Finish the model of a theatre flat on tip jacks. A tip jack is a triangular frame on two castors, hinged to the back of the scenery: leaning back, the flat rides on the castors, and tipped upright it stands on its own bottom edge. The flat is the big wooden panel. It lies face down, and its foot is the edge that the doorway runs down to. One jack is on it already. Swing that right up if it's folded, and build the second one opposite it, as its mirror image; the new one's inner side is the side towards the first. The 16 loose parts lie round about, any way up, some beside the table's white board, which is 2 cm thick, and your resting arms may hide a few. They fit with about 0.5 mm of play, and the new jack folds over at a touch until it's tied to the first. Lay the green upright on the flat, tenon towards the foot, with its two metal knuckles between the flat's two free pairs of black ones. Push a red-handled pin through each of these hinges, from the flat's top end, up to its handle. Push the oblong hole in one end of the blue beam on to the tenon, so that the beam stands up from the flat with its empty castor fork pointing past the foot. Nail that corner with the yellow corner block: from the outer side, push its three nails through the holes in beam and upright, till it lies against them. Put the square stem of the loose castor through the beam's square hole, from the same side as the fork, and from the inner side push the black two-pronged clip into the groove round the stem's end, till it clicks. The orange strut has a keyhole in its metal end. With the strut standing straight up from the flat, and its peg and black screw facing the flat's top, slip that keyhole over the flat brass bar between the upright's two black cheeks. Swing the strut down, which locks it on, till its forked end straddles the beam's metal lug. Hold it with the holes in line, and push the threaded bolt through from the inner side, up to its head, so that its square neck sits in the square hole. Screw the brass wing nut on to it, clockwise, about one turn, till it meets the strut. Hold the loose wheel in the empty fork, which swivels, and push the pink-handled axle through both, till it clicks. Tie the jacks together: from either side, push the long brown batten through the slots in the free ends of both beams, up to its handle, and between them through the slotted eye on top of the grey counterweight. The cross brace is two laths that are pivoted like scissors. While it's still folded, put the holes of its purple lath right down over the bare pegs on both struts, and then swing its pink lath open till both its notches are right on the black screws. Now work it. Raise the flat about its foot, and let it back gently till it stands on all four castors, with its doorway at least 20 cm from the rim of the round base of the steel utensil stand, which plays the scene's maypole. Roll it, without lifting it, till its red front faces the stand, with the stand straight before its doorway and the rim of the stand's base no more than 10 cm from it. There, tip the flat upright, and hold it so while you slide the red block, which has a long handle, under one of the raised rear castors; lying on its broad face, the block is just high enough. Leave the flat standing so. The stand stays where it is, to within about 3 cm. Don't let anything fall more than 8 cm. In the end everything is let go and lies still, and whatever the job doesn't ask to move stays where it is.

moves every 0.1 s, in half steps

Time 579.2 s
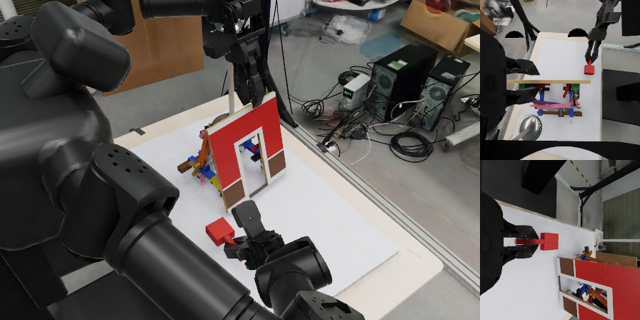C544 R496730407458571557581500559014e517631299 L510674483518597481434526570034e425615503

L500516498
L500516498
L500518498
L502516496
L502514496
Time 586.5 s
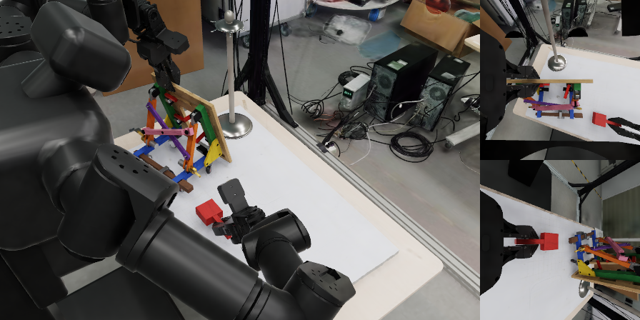C544 R487735427458571557581500559014e521642316 L452677509517596521437527427012e365616507

R497502514 L494504496498494502490
R499502512 L494504496
R500500506 L496504496
L496504494
L494504494
L494504494
L496504494
L496504494
L496504494
L496504494
L496504494
L496504494
L496504494
L496504494
L496504494
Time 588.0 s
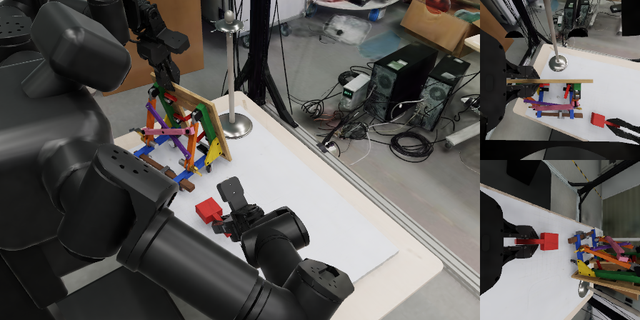C544 R487735429458571557581500559014e521643317 L452677510517596522439527425011e366616507

L500504500496498502490
L504504506492498505490
L509504513490500507490
L511504517489500509490
R496502506 L515506519489500511490
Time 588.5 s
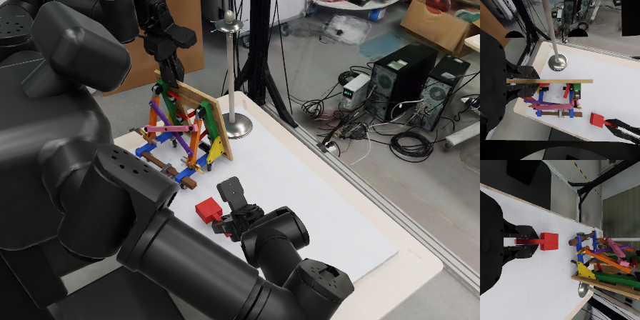C544 R487735429458571557581500559014e521643318 L455677513513598516438521424011e369616508

R493504511 L516506521487500511490
R487506519 L518506523487500509490
R486510525 L516508523487498509490
R480510532 L513508519487498511490
R478512534 L511508517487498511490
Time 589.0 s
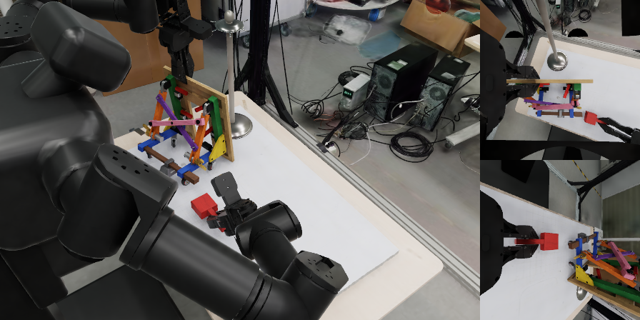C544 R483737436458571557581500559014e521646323 L461678520505600507437509423011e377616510

R478510534 L509508513489498509490
R480510530 L507504512490498507490
R488508521 L502504506492500507490
R489508517 L502504502494500504490
R493506515e491516509 L502504500494500504490e510486501
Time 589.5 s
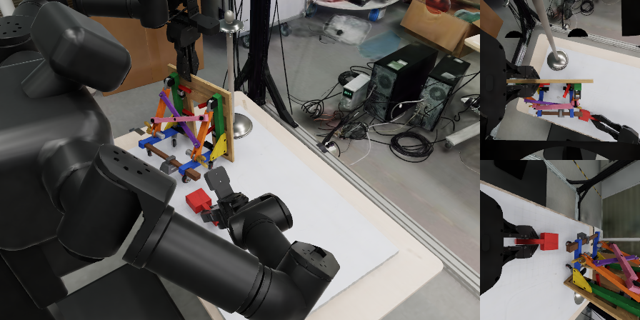C544 R478738442458571557581500559014e520650329 L463679523501600502437503422011e382616511

R493504513e490514507 L500504500494500504490e508484501
R495504510 L500502500
R497506508
R497506508 L500504500496500502490
R497506508 L502504502494500504490
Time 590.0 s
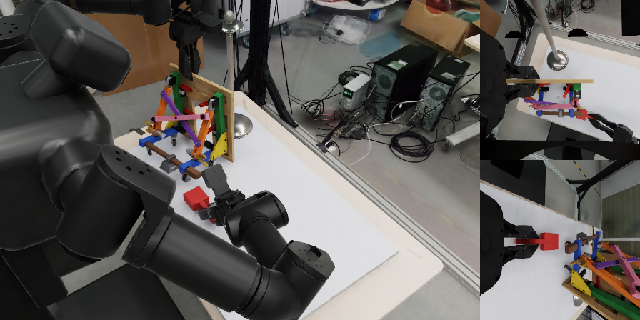C544 R476739444458571557581500559014e519652331 L464679525500600500437500422011e384614511

R497504508 L502504502494500504490
R500502504
L498504496e502490500
R504502500 L496504494e500490500
L496502494
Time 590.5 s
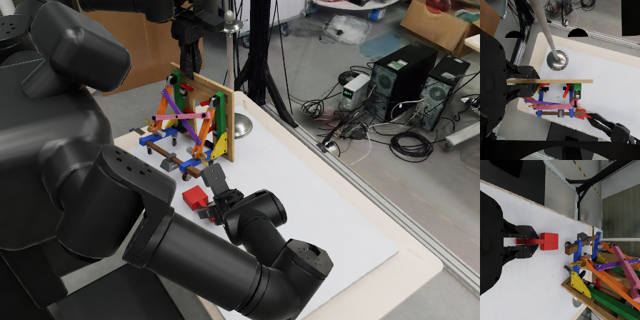C544 R476739445458571557581500559014e518653332 L465679525499600499437499422011e385612511

L496504494
L496504494
L496504494
L496504494
L496504494
L496504494
L496504494
L496504494
L496504494
R501500508 L498504496
R501502516 L500504500
R501500514
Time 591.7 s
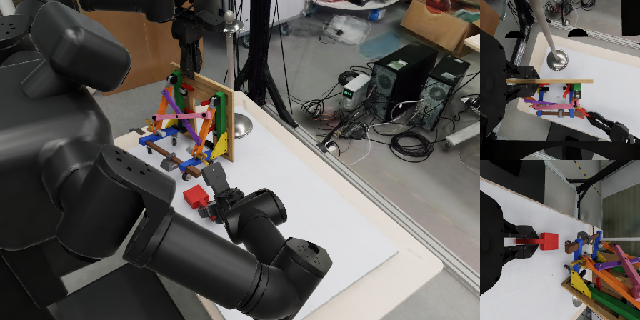C544 R476740447458571557581500559014e518653333 L465679526499600499437498422011e386612511

R501500512 L500504500
R503502514 L502504500496500502490
R501500514502500502490 L502504502
R501500512 Le506486500
R501502510 L500504500e506484500
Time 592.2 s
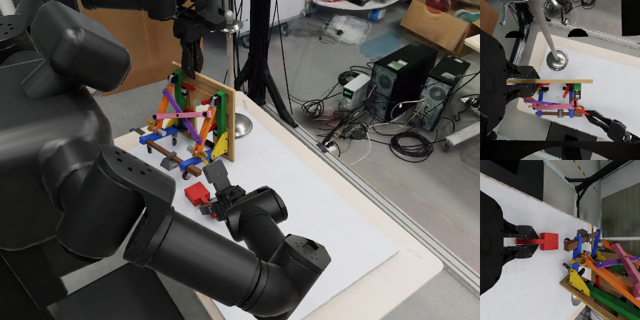C544 R477740450458570558581500559014e518654335 L466679527498600497438497422011e387611511

R499502512 L502504502
R499500510 L502504502
R498500504
hold
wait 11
R495500508
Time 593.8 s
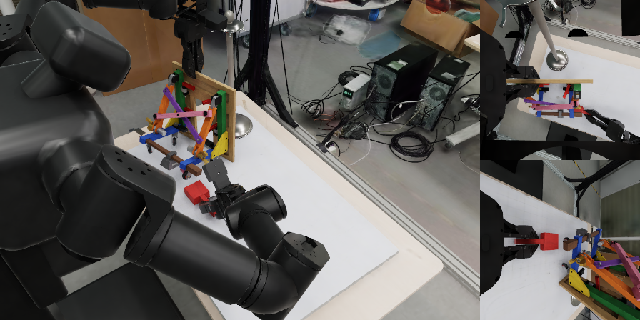C544 R477741451458570557581500559014e517655337 L466679527498600497438497422011e388610511

R489500517
R484498523
R484498525
R484498525
R484498523
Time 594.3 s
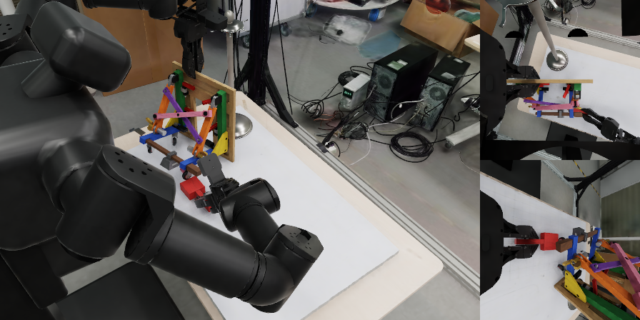C544 R473741457458570557581500559014e516656342 L466679527498600497438497422011e388610511

R489498517
R491498513
R493500513
R493500513
R495500508
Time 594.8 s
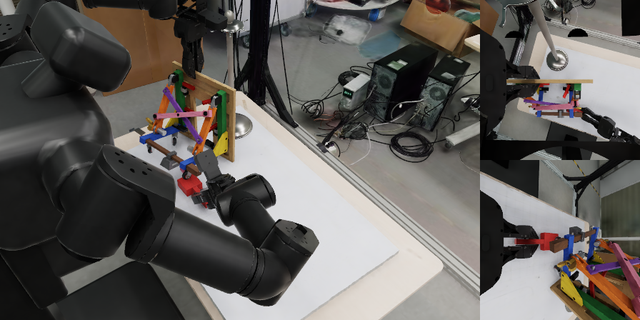C544 R471741460458570557581500559014e515657345 L466679527498600497438497422011e388610511

R495500508
R493500511
R494500506
R496502502
hold
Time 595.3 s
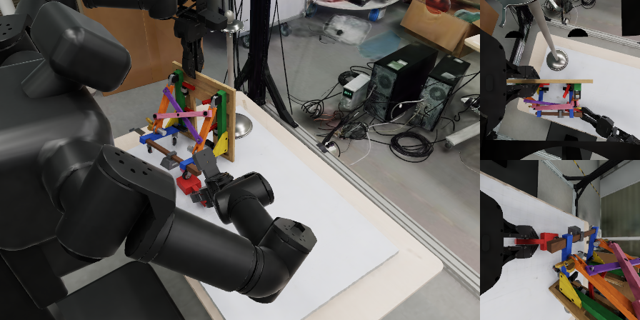C544 R470741461458570557581500559014e515658347 L466679527498600497438497422011e388610511

hold
hold
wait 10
R500500500500500500514
R500500500500500500514
R500500500500500500512
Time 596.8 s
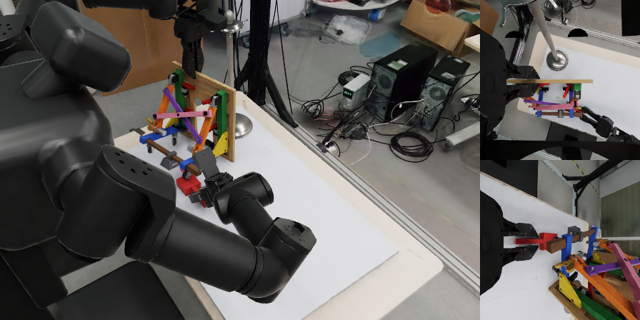C544 R469741461458570558581500559024e514658347 L466679527498600497438497422011e388610511

R502502498500500500505
hold
hold
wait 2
R507490487
R512478479
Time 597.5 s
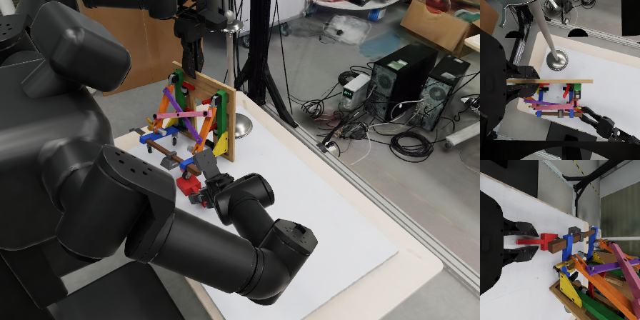C544 R470741460458570558581500559026e515657346 L466679527498600497438497422011e388610511

R520458474
R524444476
R534430495502500500483
R537420513502500500483
R523434518502500498477
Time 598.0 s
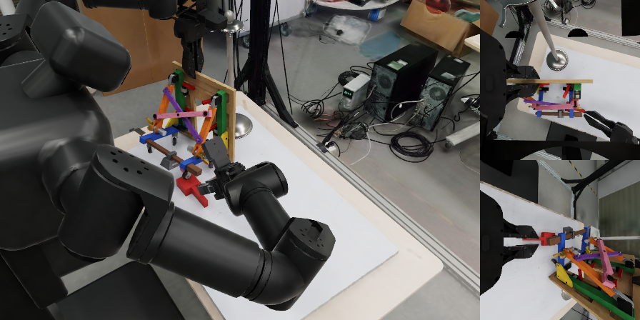C544 R477726457458570557581501559011e520650340 L466679527498600497438497422011e388610511

R505456514502500498485e504494502
R491480509500500500493e496506502
R485492509
R485498507
R486498507
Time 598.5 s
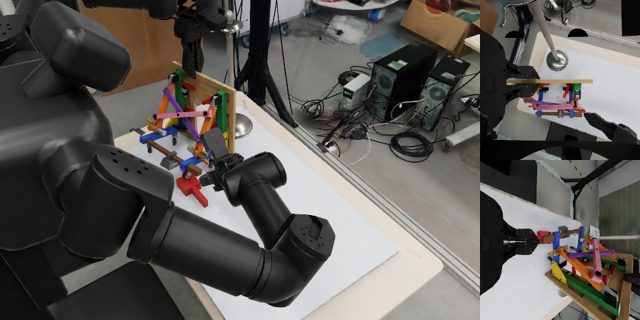C544 R476722459458570558581500559000e520650341 L466679527498600497438497422011e388610511

R487498509
R490498507
R496498502
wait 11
R496500502
R494500504
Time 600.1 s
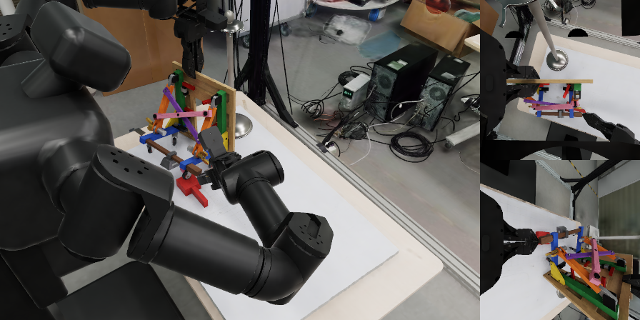C544 R474722460458570558581500559000e520650342 L466679527498600497438497422011e388610511

R492500507
R492500507
R492500505
R492500505
R492500505
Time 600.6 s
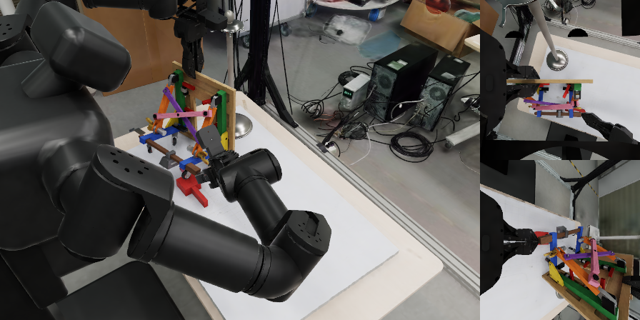C544 R473722461459571558581500559000e520651343 L466679527498600497438497422011e388610511

R492500503
R494500502
R494498502
R494498502
R494498500
R494498500
R494498502
R494498502
R494498500
R494498500
R494498500
R494498502
R505498492
R517498483
R512504467500498500520 L498504498
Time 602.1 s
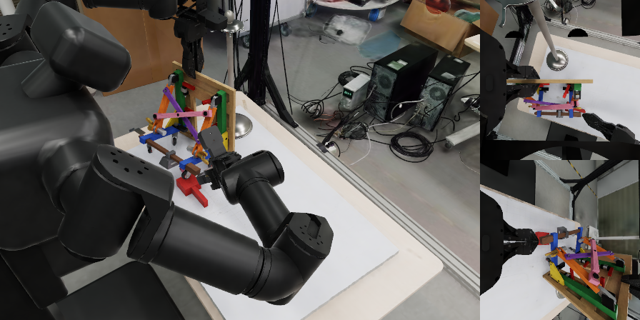C544 R475721460458570558581500559001e520650341 L466679527498600497438497422011e388610511

R503506460500500498520 L498504496
R480510451500500500540 L496502494502500500490
R468516448498498500537 L493502492504500498490
R477516466496498500526 L496502494
R482512471498500500512 L496502494
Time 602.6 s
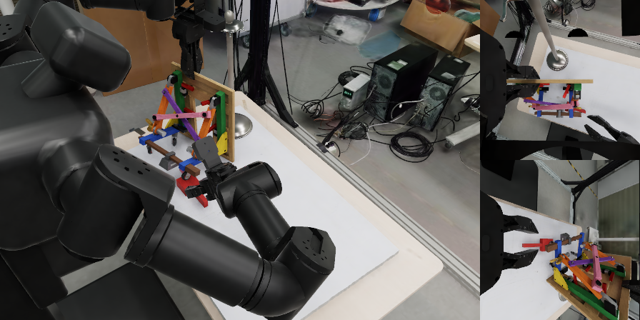C544 R471722451458569559581499559047e520650334 L465679526499600499437498422011e386610511

R479510467 L496502494502500498490
R475514464 L496502494e492490499
R484510477 L498502496e496488498
R489510481 L498502498502500500490
R488510479e491510485
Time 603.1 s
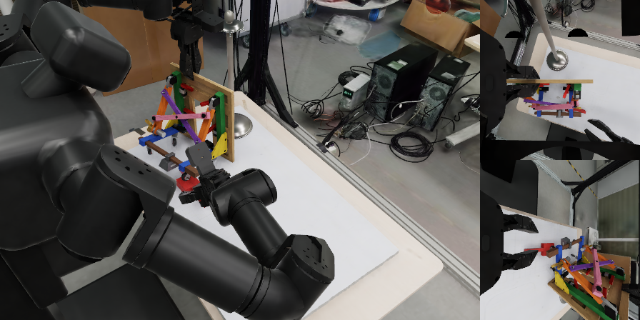C544 R468722447458569559581499559049e520650330 L465679525500600500438500422011e385609511

R488512479e491510485
R491506485
R495502488
R495504488 L498502498
R495506486
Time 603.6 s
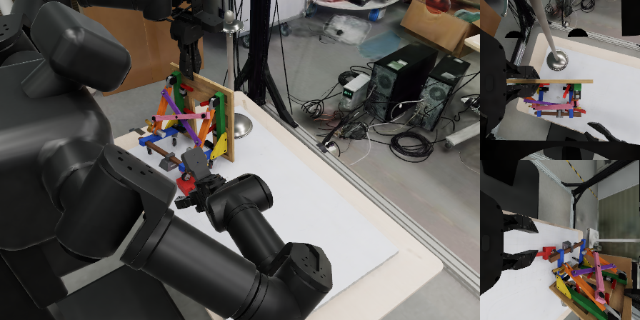C544 R466723443458569558581500559049e519651327 L464679525500600500438500422011e385609511

R495506488
R495506490
R497506492
R500508494
R498508494
R498508494
R498508494
R498508494
R498508494
R500506496
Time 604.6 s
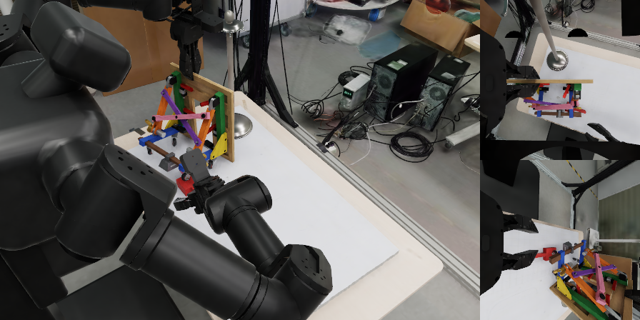C544 R465724442458570558581500559049e518651327 L464679525500600500438500422011e385609511

R500504498
hold
hold
L500502498502502500522
L500502498502502500522
L498500498500500500518
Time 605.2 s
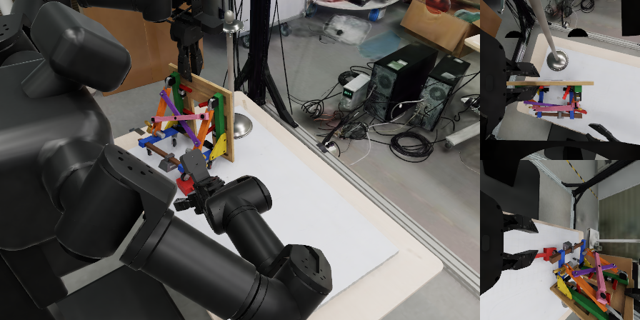C544 R465724442458570558581500559049e518651327 L464679525500600501437501422027e385609511

L500498498500500500507
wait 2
L500496498
L500496498
L500482498
L500468498
L502460498
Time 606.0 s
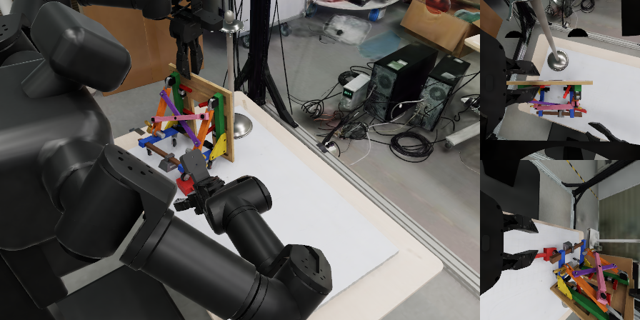C544 R465724442458570558581500559049e518651327 L464676525500600501437501422031e384608511

L502460498
L495458490
L489456483
L482454477
L480456473
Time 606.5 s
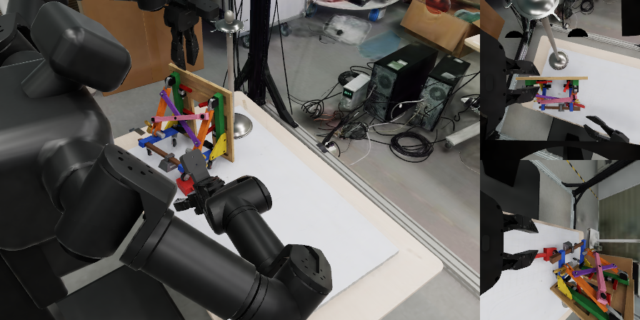C544 R465724442458570558581500559049e518651327 L461666522499600501437501422031e382605511

L489472483e486480495
L498490494e494484496
L500496500
L502496498
L502496498
L500496498
L500496498
L500496498
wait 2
